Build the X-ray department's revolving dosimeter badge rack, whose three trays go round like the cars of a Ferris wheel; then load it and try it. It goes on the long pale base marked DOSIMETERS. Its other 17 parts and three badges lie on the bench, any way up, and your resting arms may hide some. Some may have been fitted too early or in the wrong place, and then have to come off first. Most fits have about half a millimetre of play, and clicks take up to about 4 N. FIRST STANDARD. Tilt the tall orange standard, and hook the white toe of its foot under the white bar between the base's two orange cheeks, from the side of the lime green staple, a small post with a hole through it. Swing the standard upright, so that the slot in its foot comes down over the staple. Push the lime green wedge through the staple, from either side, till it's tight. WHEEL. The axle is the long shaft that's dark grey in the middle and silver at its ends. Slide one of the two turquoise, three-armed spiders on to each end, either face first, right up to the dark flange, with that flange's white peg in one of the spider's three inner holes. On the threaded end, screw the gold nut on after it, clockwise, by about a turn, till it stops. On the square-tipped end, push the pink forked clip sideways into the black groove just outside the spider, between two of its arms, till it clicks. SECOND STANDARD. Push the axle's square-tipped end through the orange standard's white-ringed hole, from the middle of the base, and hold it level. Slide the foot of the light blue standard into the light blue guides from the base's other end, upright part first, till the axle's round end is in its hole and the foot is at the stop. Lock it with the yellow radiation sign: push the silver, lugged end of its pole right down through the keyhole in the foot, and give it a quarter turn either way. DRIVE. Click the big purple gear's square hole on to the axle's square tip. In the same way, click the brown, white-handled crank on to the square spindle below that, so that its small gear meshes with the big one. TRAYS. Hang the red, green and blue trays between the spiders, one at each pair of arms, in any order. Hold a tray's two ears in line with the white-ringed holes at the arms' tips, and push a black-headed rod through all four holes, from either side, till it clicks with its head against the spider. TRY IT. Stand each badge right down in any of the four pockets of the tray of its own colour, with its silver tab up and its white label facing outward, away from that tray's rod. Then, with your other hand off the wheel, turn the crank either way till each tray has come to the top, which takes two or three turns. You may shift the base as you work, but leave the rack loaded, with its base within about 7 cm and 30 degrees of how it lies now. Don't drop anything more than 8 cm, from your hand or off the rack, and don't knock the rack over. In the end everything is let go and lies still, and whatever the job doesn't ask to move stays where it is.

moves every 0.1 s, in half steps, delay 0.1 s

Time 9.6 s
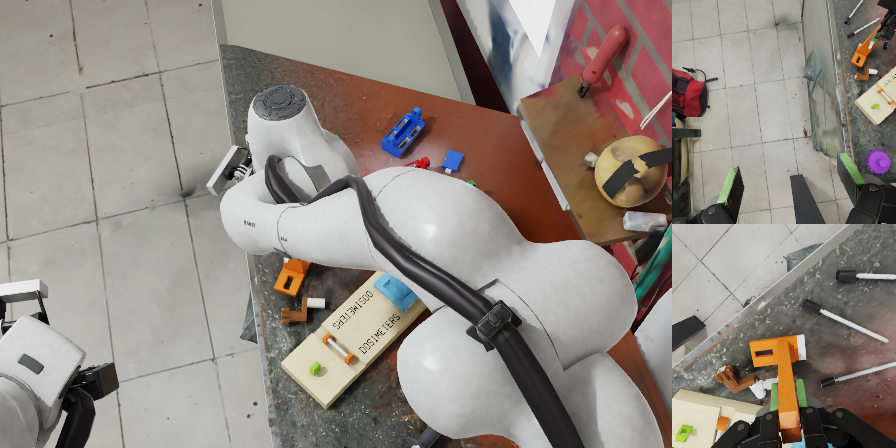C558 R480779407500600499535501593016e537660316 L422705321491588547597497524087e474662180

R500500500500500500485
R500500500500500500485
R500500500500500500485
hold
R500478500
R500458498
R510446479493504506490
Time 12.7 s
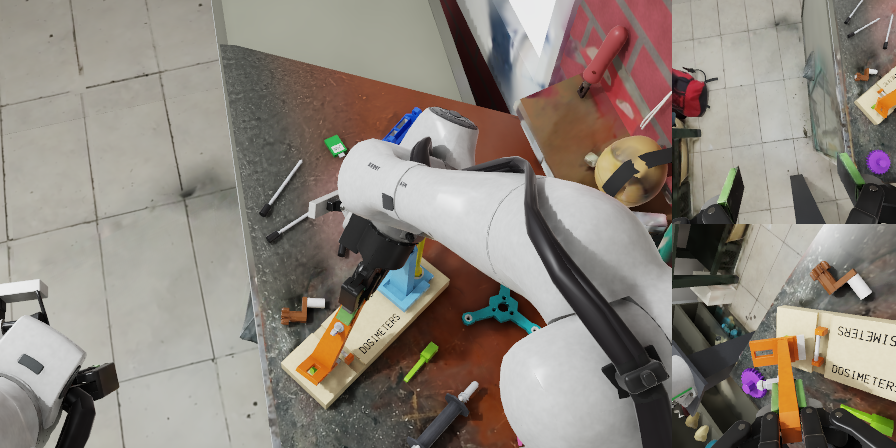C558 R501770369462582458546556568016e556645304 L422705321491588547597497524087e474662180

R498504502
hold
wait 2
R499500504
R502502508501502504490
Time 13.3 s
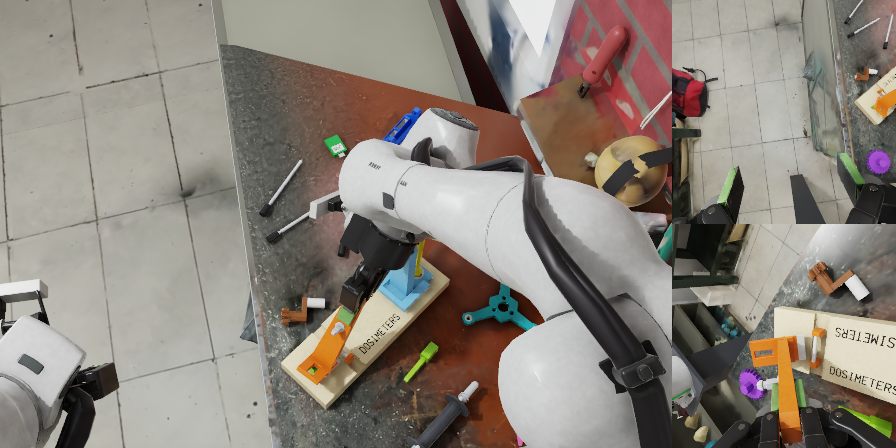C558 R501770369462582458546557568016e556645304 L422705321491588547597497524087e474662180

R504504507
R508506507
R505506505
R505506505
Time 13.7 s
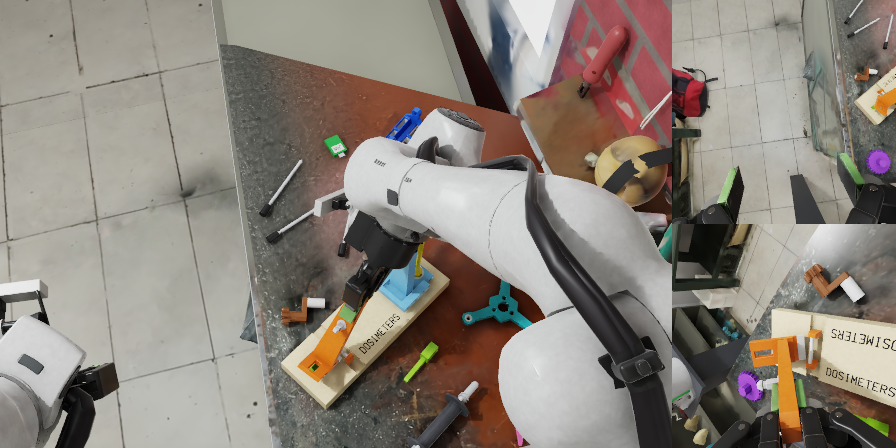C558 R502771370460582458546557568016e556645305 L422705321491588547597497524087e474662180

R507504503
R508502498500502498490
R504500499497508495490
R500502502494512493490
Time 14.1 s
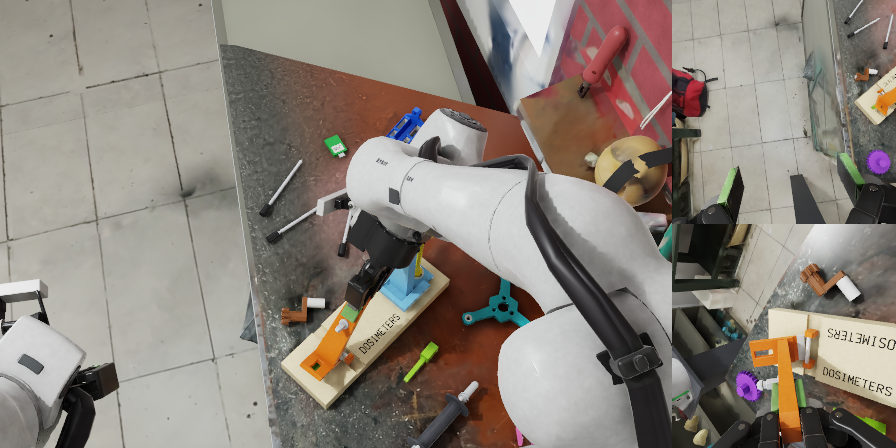C558 R503772371460582459548557566016e556646306 L422705321491588547597497524087e474662180

R499502504494512493490
R499502506492514492490
R502504508494510493490
R503504505
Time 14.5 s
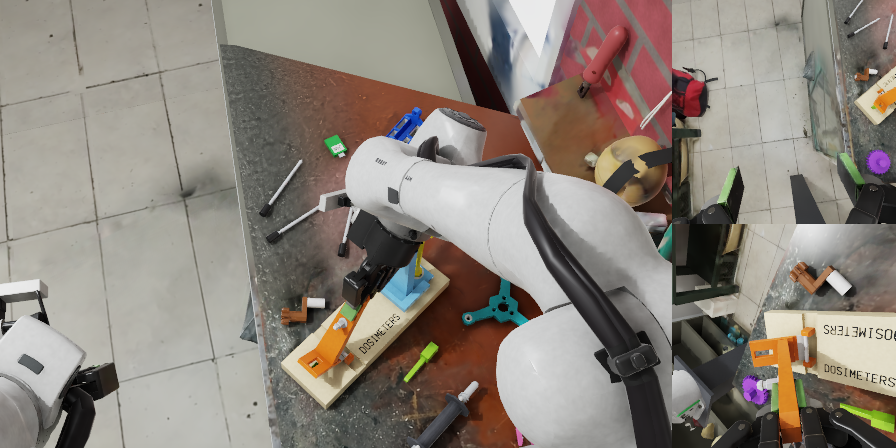C558 R503772372460582459557557559016e556646306 L422705321491588547597497524087e474662180

R503504505
R504504507
R503504505
R503502503
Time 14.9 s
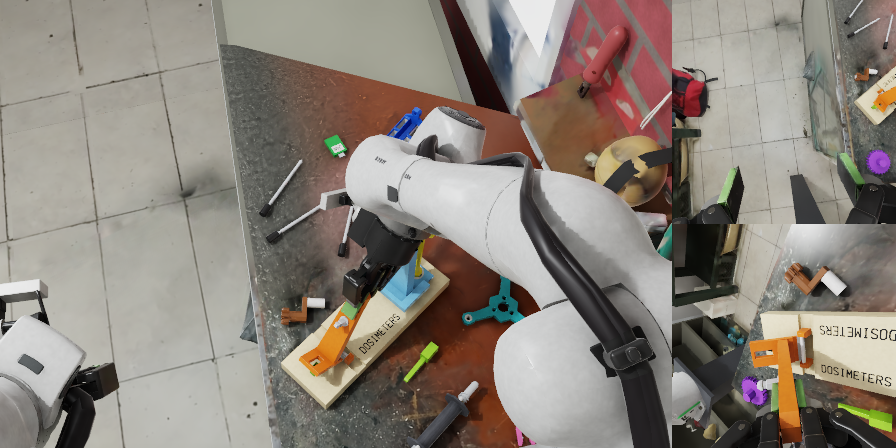C558 R503773373460582459557557559016e556647307 L422705321491588547597497524087e474662180

hold
hold
R497498497505500495490
R494496491510500490490
R489494486515502484490
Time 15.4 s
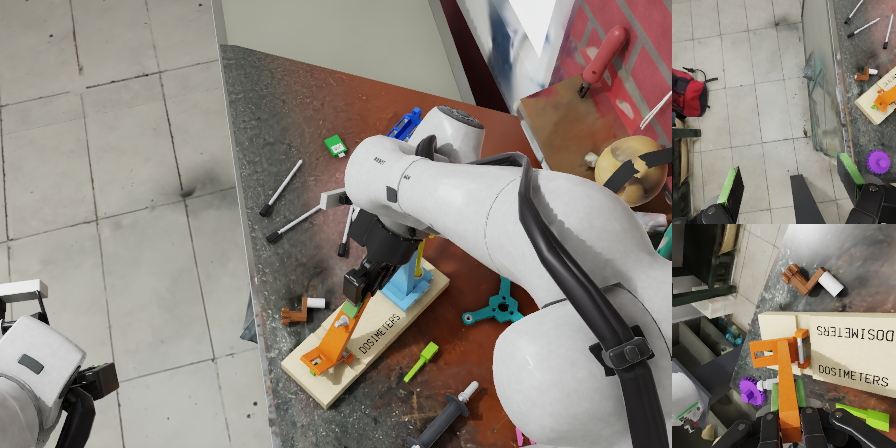C558 R503773373463584461559554561016e556646305 L422705321491588547597497524087e474662180

R486496485515502484490
R489498486515500486490
R491500488515500486490
R491498488515502484490
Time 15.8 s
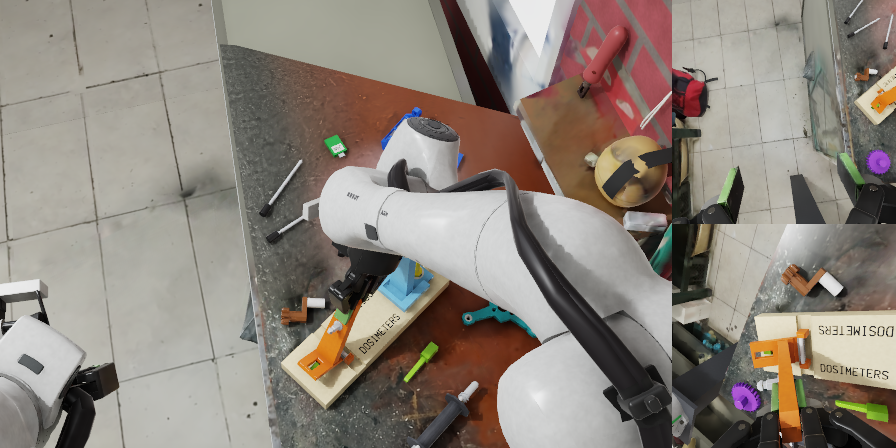C558 R500772370472591470563541566016e555643298 L422705321491588547597497524087e474662180

R489498486515502484490
R489500486515500484490
R491500486515500484490
R491500486515500484490
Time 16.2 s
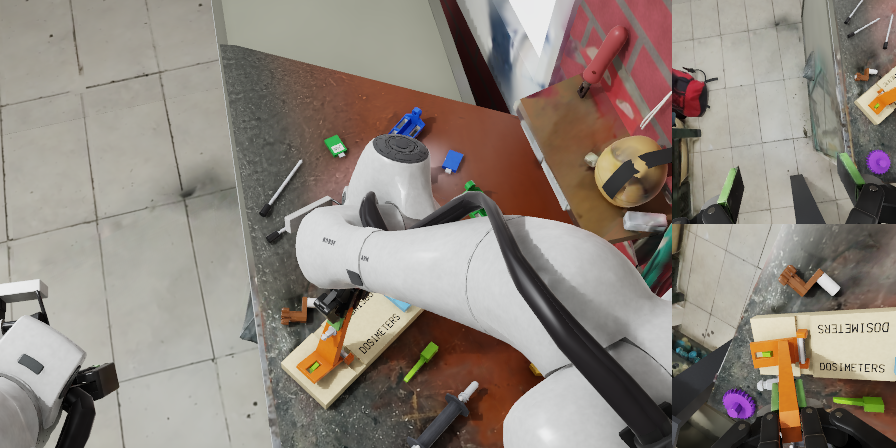C558 R497772367482596480567527569016e554640293 L422705321491588547597497524087e474662180

R491500486515500486490
R491502486515500486490
R491502486514502487490
R494502491508502492490
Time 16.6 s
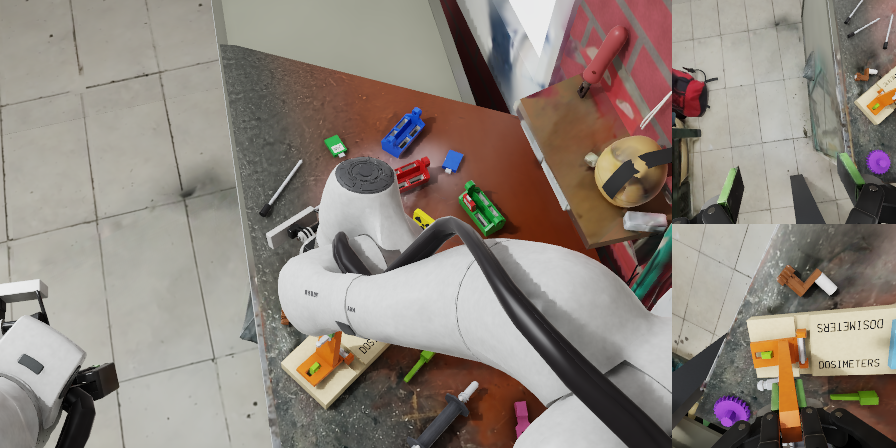C558 R495772365492599490569513571016e554639289 L422705321491588547597497524087e474662180

R494502491507500492490
R494502491508500492490
R492502490510500492490
R494504489508500492490
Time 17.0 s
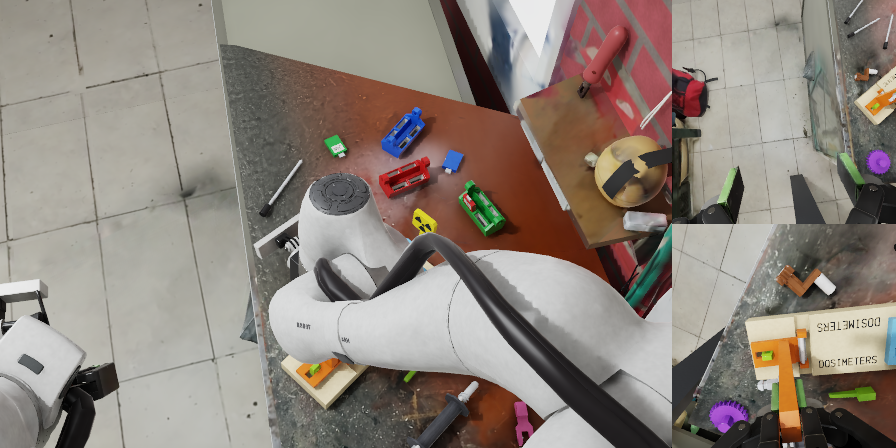C558 R494772364497600496570505572016e553639288 L422705321491588547597497524087e474662180

R494506489508500492490
R494504493505502495490
R497504497
R497504497
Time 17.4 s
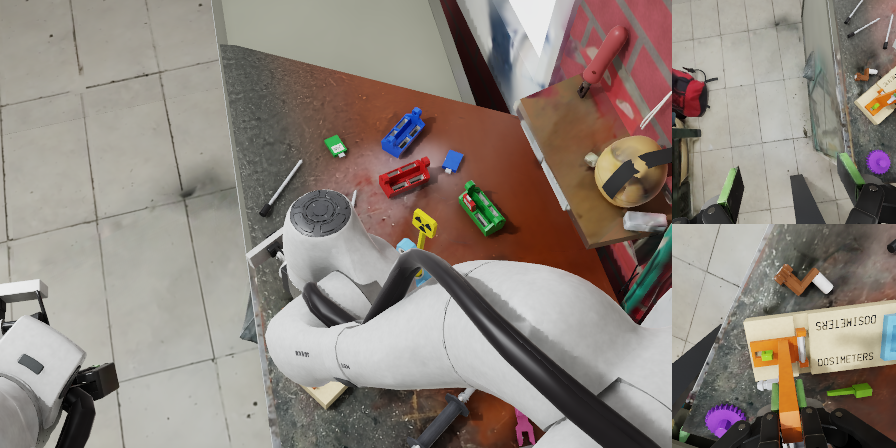C558 R493772363501600499570500571016e553639287 L422705321491588547597497524087e474662180

R497504497
R497504497
R497504497
R497504497
R497504497
R498502498
R500500500
R500500500500500500514
R500500500500500500514
R500500500500500500514
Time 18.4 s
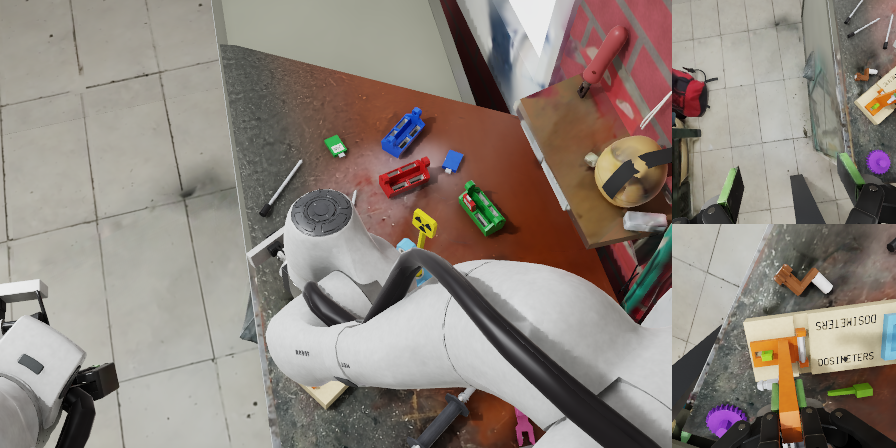C558 R493772363500600499570500571023e553639287 L422705321491588547597497524087e474662180

R500500500500500500506
R500480502
R500458502
R502436500 L521512502496504501500
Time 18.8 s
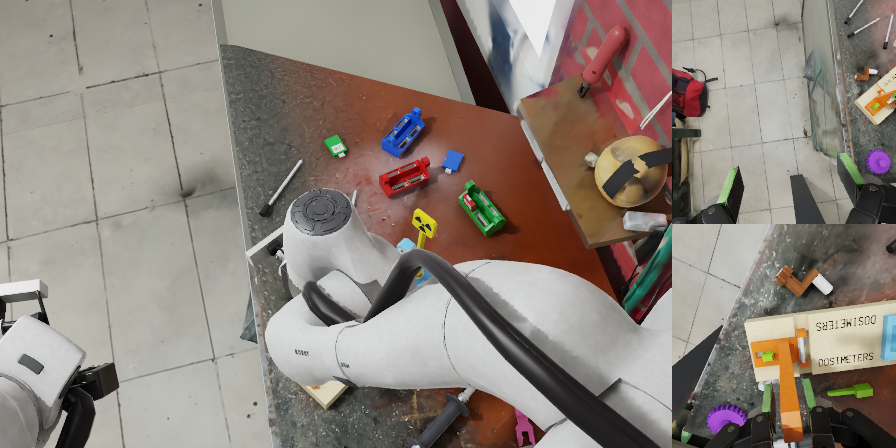C558 R493769363500600500570500571030e554638285 L422705321491588547597497524087e474662180

R503432497 L543524501494508501500
R503446505 L562532503492510502500
R505456513 L564532501492510502500
R506462519 L564534501490512502500
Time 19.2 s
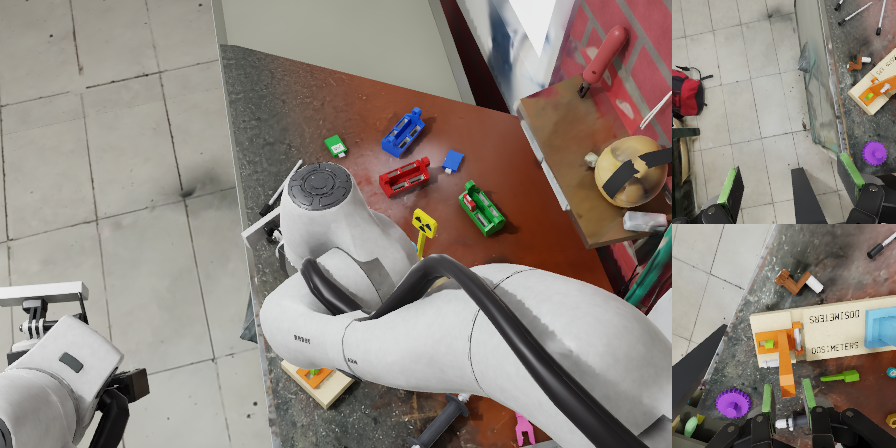C558 R493758364500600500570500571030e557637280 L432710322493590543598500517087e472662179

R509460531 L564534501490512502500
R510456539 L564534502490510502500
R512456546 L566534502490510502500
R506474529 L542520503494506501500
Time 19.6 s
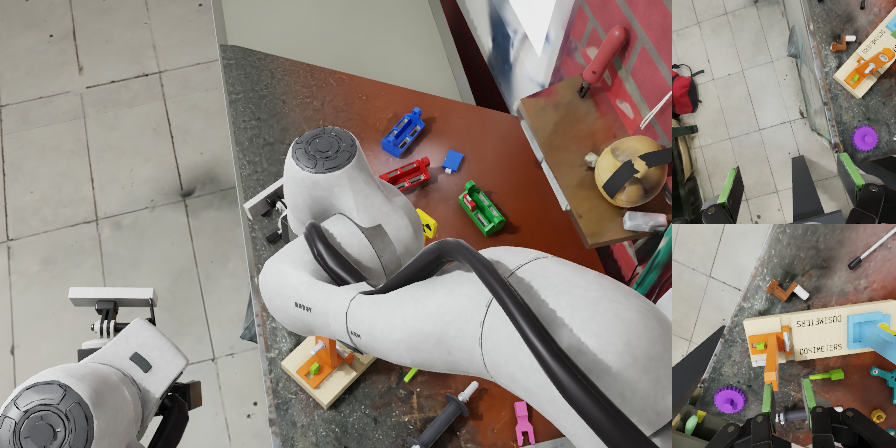C558 R495749372500600500570500571030e558637281 L445718322494593537600503509087e470662179

R506472529 L539522502494508501460
R508464539 L550528503492510502460
R514448554 L570538503488512503460
R509470533 L542520505494506501460
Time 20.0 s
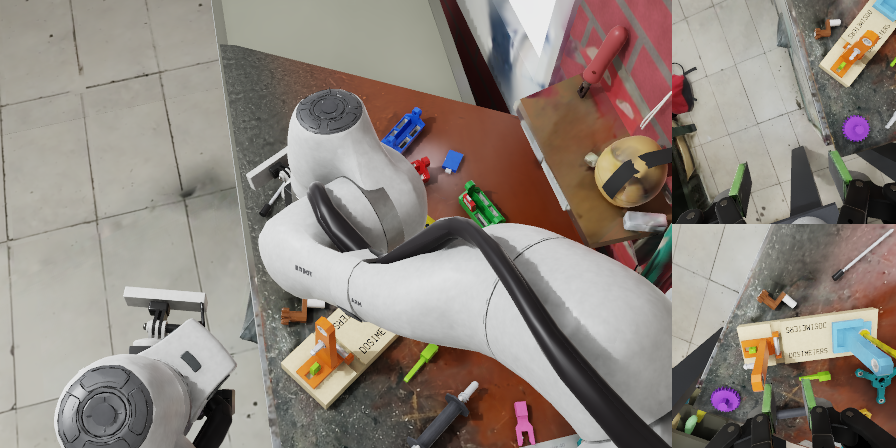C558 R496742379499600500570501571030e557637283 L456723322495595531600505501065e467659181

R506474529 L537520508496506501466
R508466539 L547528510492510502476
R514448554 L567542514488512503486
R511470532 L540524514494506501500
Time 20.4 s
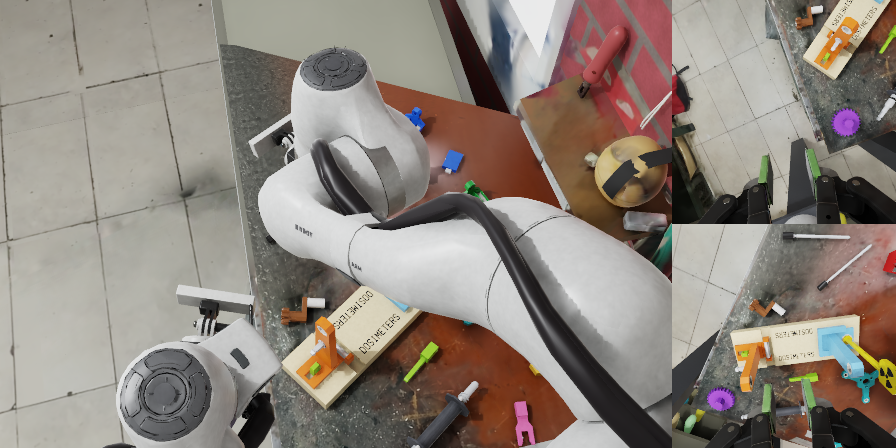C558 R497735387500600500570500571030e556638286 L465730323496596526600506494030e465655185

R506474529 L534520515496506501500
R508464539 L543530517494510501500
R514448554 L561544526490512502500
R511468532 L537526521494506501500
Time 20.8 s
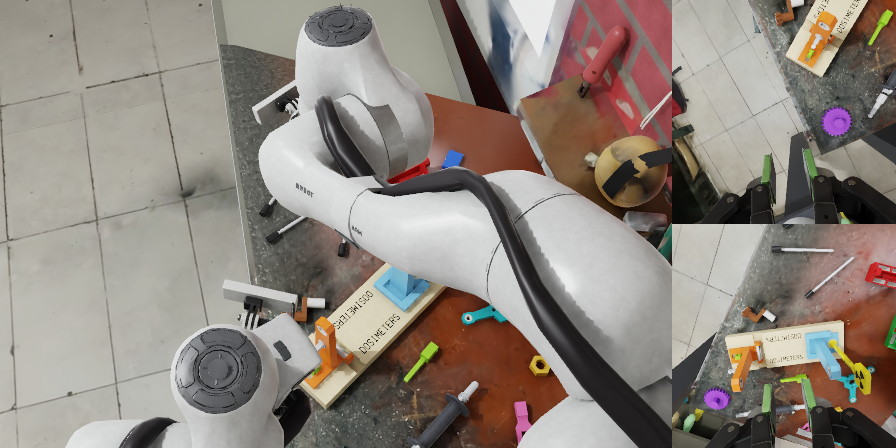C558 R498728395500600500570500571030e555639290 L474736327496597522599507487030e463649194

R506474527 L534520517494506501500
R507468533 L542528515493510504500
R512454546 L560544524488512503500
R510474528 L538528523494506501500
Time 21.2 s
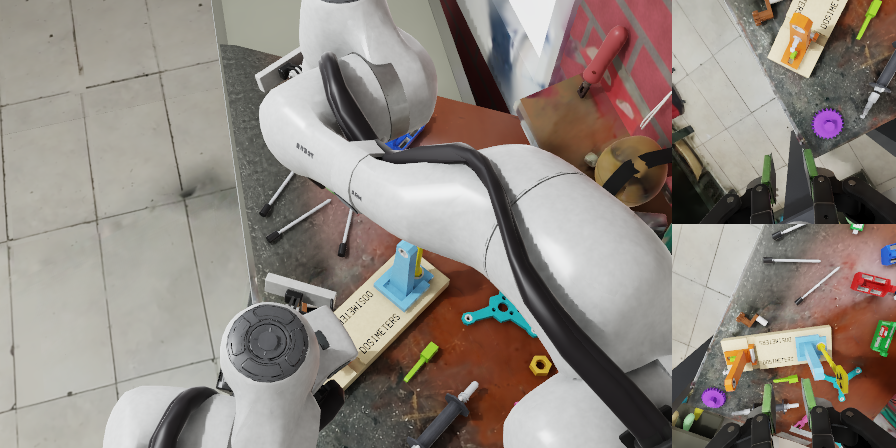C558 R499721402500600500570500571030e554641294 L483743330495599516598508480030e464642205

R506484517 L533522519494506501500
R505486513 L541528518493510504500
R507478521 L559544526488512503500
R507486513 L536526523494506501500
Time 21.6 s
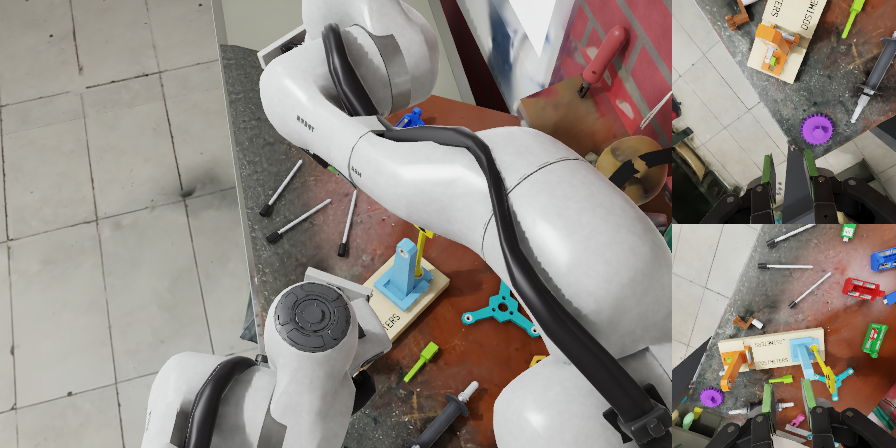C558 R500718405500600500570500571030e553642297 L491749334495599511596508473030e465638218

R505496505 L530522518497506503500
R504498499 L540526516495510503500
R504498499 L558544524490512502500
R504498499 L534528525492506502500
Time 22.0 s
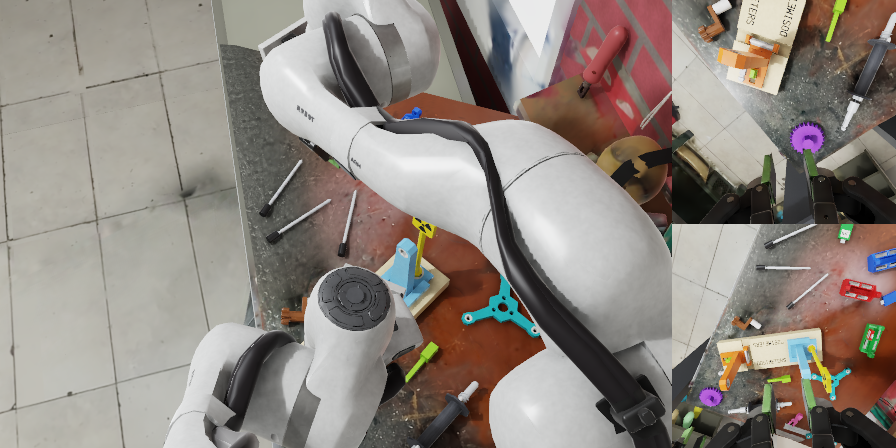C558 R500718406500600499570501571030e553643298 L500755337495600506594507467030e466636231

R504498499 L529522522495506503500
R504498499 L540526522493510504500
R504498499 L557544528488512503500
L532530526492506502500
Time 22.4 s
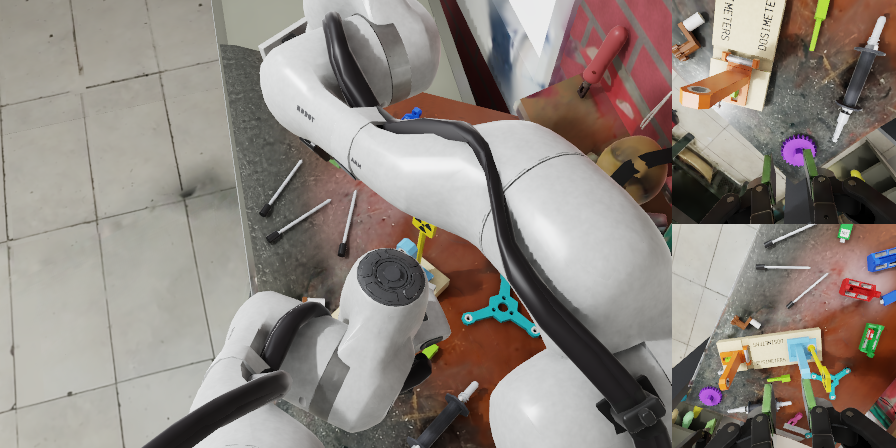C558 R500718406500600499570500571030e553643298 L508762342493600501591506460030e467636246

L524524527495506503500
L531526528495510505500
L548544541489512505500
L529532531492506502500
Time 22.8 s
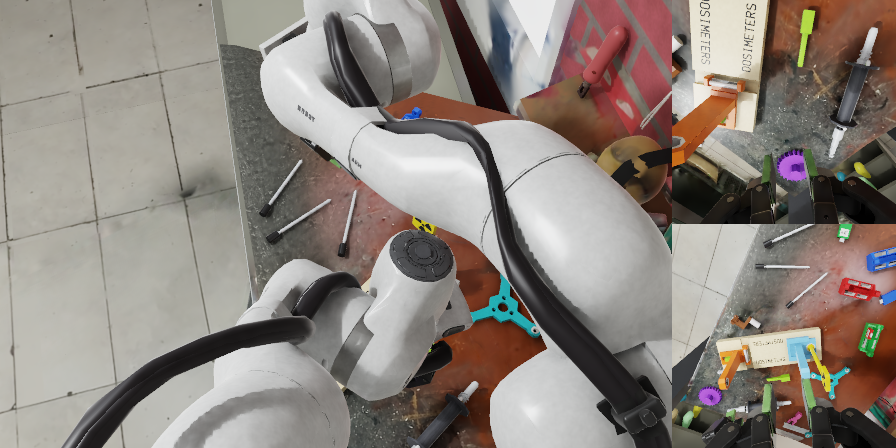C558 R500718406500600499570500571030e553643298 L515769347491600496588506453030e467639261

L525522529494506501500
L529524531495510503500
L544544544489512505500
L528534533493506504500
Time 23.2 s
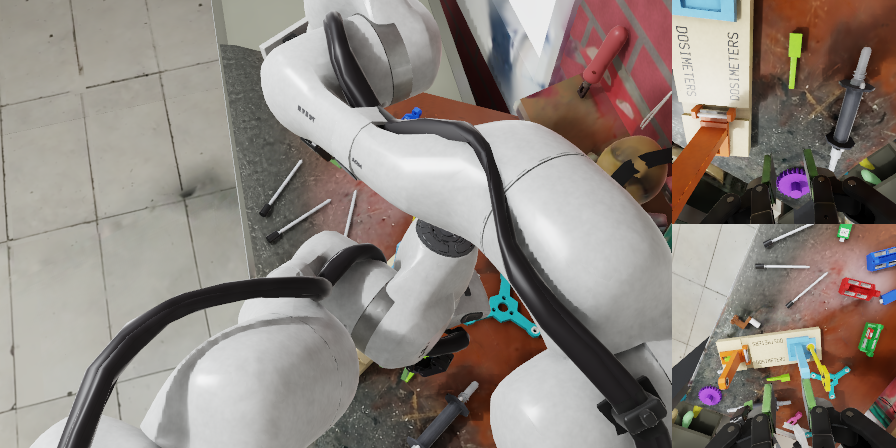C558 R500718406500600499570500571030e553643298 L522776354490599491585504447030e468645275

L523524532495506503500
L529522531495510503500
L544542544489512505500
L528536533492506502500
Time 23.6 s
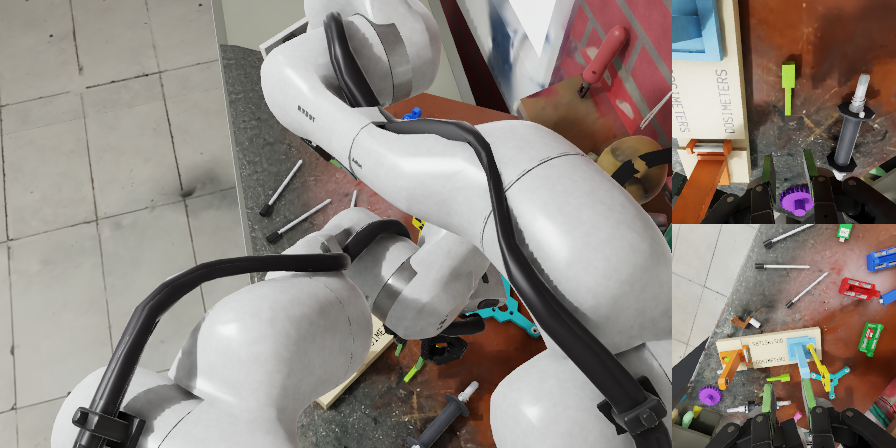C558 R500718406500600499570500571030e553643298 L528782360487598487581503442030e470653287

L520520528495506503500
L517512523497508503500
L526524527495508503500
L524528525494506501500
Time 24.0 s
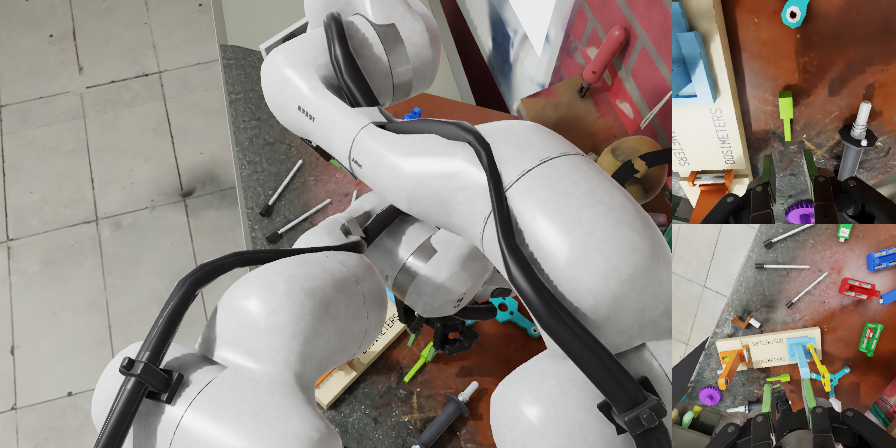C558 R500718406500600499570500571030e553643298 L533787365485598484578501438030e473661296

L515516521496504501500
L509504512
L508506508498502502500
L506508509
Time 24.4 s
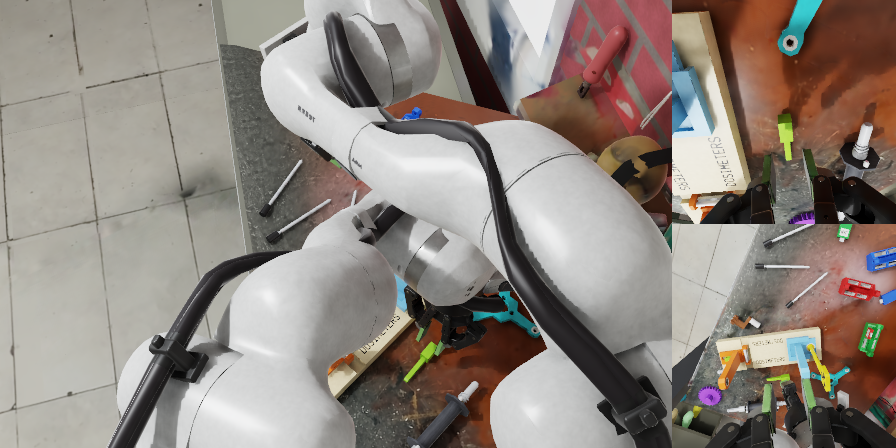C558 R500718406500600499570500571030e553643298 L535789368485597482577500437030e476667300

L509510512498504502500
L508510510
L508508510496502501500
L508508510
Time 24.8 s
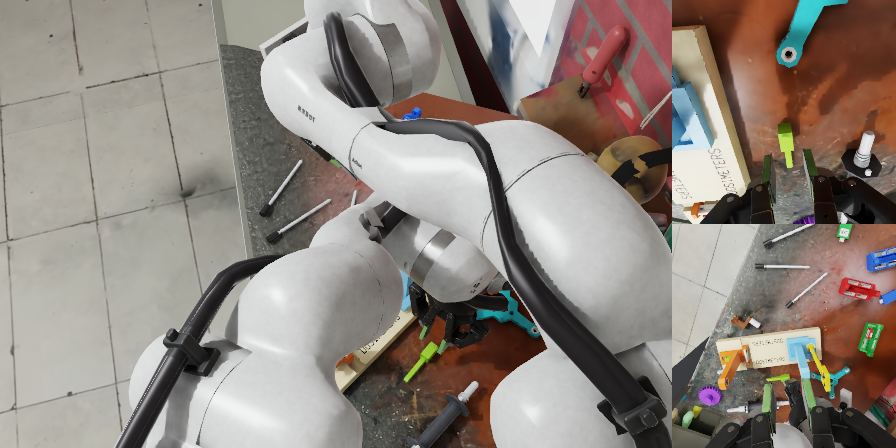C558 R500718406500600499570500571030e553643298 L537791369484597481576500435030e477670302

L506506507
hold
hold
hold
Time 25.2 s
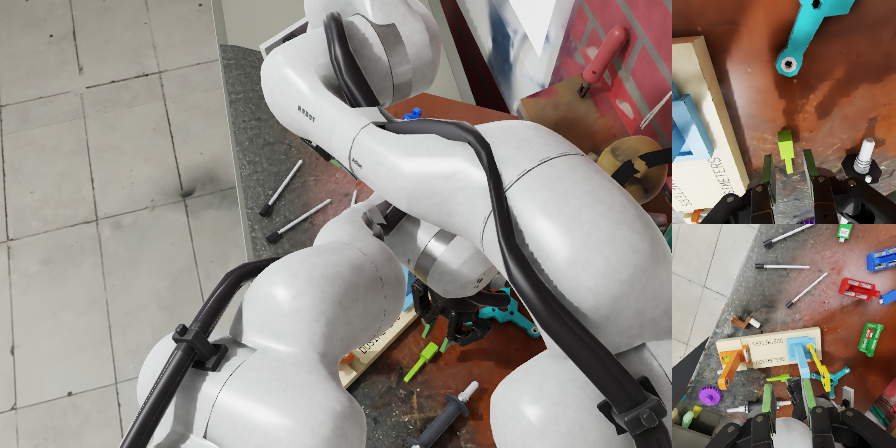C558 R500718406500600499570500571030e553643298 L537792370484597480576499435030e478672303

hold
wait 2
L497514497500502500500
L495526495
L497526497
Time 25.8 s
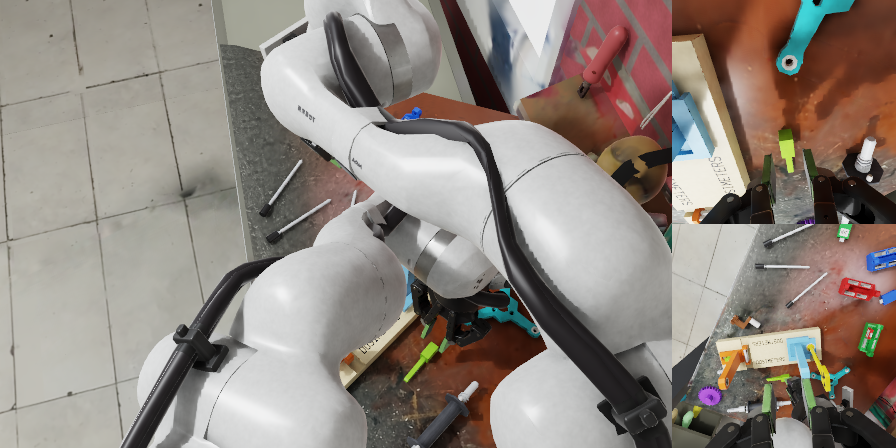C558 R500718406500600499570500571030e553643298 L537794369483596480575499434030e478672303

L498524498
L498518498
L497520497
L498520498
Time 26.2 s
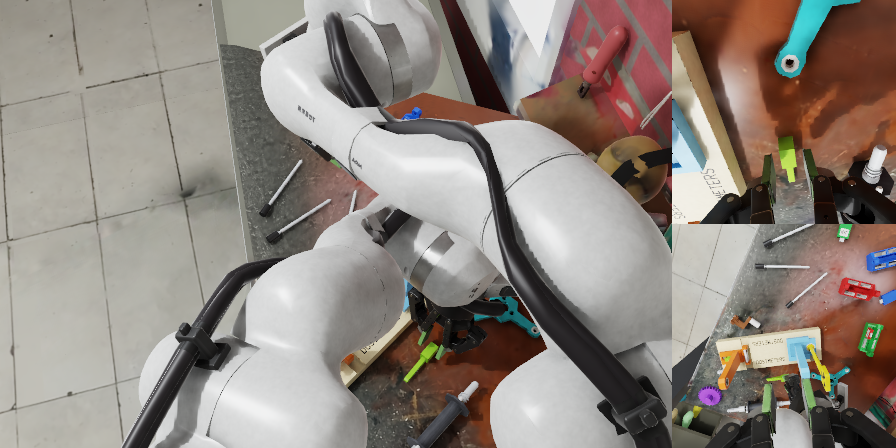C558 R500718406500600499570500571030e553643298 L536798369483596480575499434030e478673304

L498516500
L498518498
L500518498
L500512500
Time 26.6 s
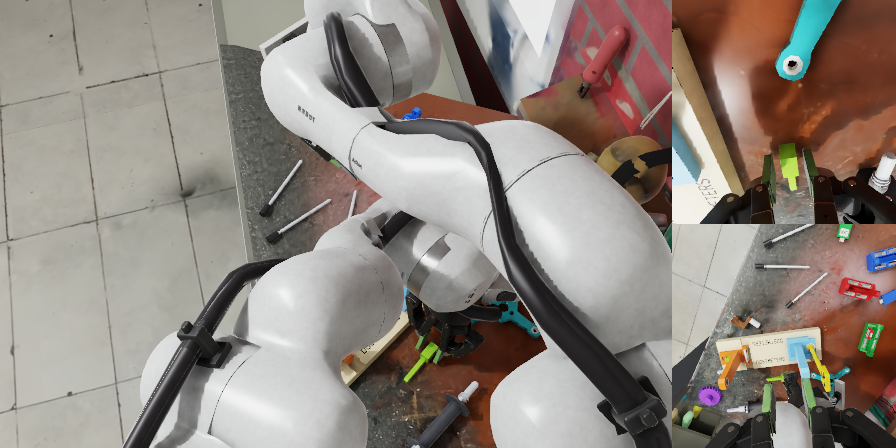C558 R500718406500600499570500571030e553643298 L535801368483596480575499434030e478674304

L500504502
L500502502500502502469
L500502500500502502469
L502502502500500500472
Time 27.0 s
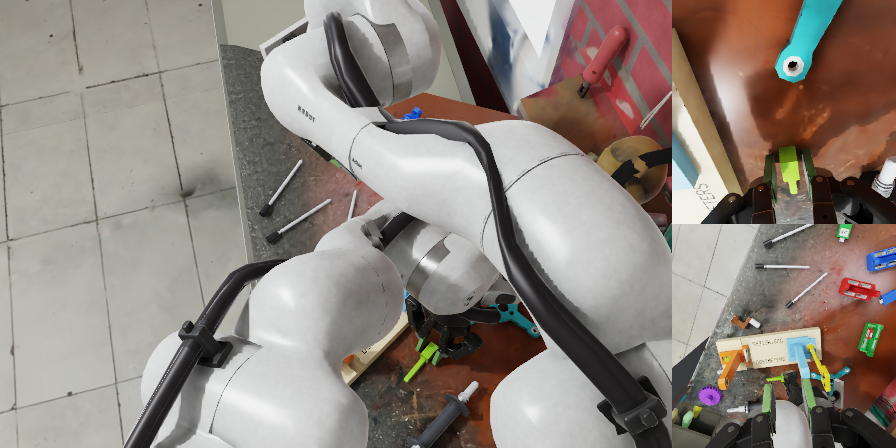C558 R500718406500600499570500571030e553643298 L535801368482596480575500434018e478674305

L500502502502500500482
L500502502500500500485
L502502500500500500485
L500502500500500500485
